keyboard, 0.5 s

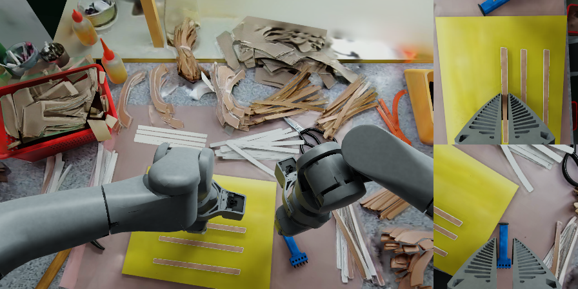R 137 778 176, -1 100 1, 94 0 35, 31. L -65 792 189, 0 100 -1, -15 -1 -99, 10. Camera 834, -4 89 45, 100 4 0

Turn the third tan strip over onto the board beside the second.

R> f5 L> a1 f2 x4
